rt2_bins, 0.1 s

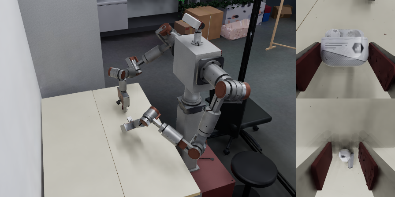R 407 -259 20, 0 0 -100, 2 -100 0, 31. L 452 -2 73, 14 -75 -65, -98 -18 1, 53. Camera 827 1413 1290, -28 -78 -56, -94 34 0

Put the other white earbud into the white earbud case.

0 128 128 127 128 128 128 159 128 128 128 128 128 128 216
